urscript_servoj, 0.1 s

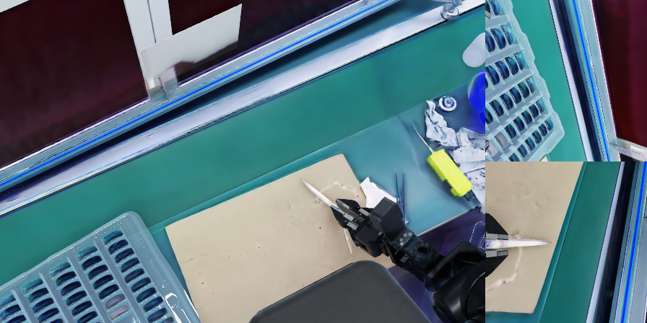R joints 57 -20 -2 -136 -8 20 7, 247 -209 36, 77 29 -56, 35 -94 -1, 11. L joints 36 7 54 -142 -2 46 -74, 248 432 175, 74 -31 -59, -38 -93 1, 107. Camera 162 58 1068, 25 -12 -96, -43 -90 0
servoj([1.0001, -0.3497, -0.0269, -2.3792, -0.1427, 0.3537, 0.1191]) # right
rq_move(229) # right
servoj([0.6303, 0.1209, 0.9482, -2.4803, -0.0292, 0.7992, -1.2892]) # left
rq_move(0) # left

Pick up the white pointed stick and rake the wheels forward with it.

servoj([0.8258, -0.2895, -0.0655, -2.3869, -0.2053, 0.5319, 0.0566]) # right
rq_move(255) # right
